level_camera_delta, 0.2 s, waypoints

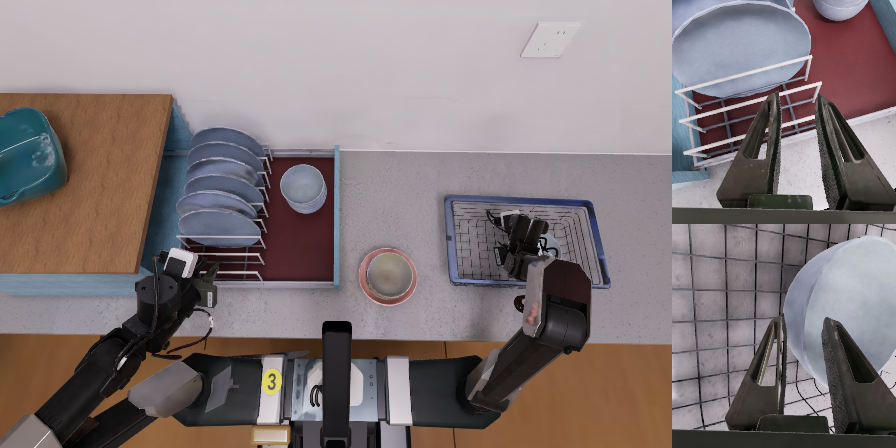R 474 947 321, 45 80 40, 87 -49 -1, 20. L -251 754 220, 25 55 80, 95 0 -30, 20. Camera 1025, 0 92 38, 100 -1 0

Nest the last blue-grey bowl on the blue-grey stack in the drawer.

R504509501499501501490 L500500500500500500501
